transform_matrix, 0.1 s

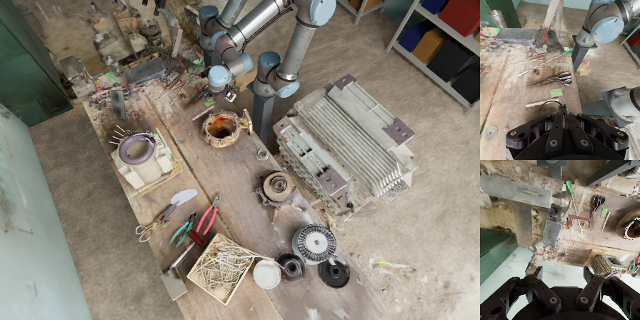R 374 -183 444, 52 -2 -85, 0 100 -3, 87. L 335 206 173, -20 -40 -90, -96 25 10, 2. Camera 883 993 1314, -31 -33 -89, -74 67 1
right matrix: -0.853 0.001 0.521 0.374 -0.013 1.000 -0.025 -0.183 -0.521 -0.028 -0.853 0.444; gripper: 0.087
left matrix: -0.185 -0.963 -0.195 0.335 -0.882 0.250 -0.400 0.206 0.434 0.098 -0.895 0.173; gripper: 0.002

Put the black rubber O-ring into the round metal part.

right gripper: 0.088
left matrix: -0.223 -0.948 -0.227 0.345 -0.882 0.296 -0.368 0.229 0.416 0.118 -0.902 0.176; gripper: 0.000
